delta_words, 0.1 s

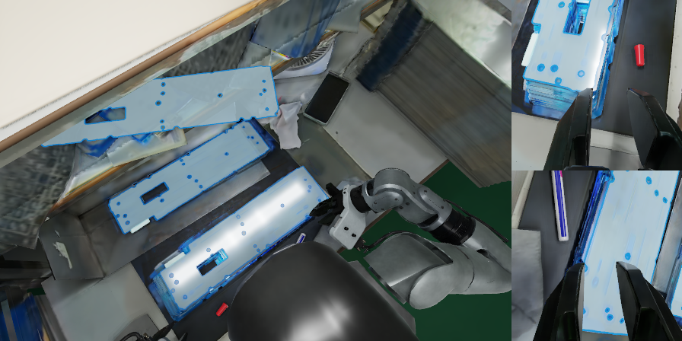R 133 606 106, -56 81 -15, -73 -41 54, 22. L -149 614 -113, 37 74 56, 72 15 -67, 26. Camera 718, 0 94 33, 100 0 0

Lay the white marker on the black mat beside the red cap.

R up 1 away 2 tipaway 0 close 1 L left 1 up 3 away 3 tipaway 1 tipleft 1 open 1
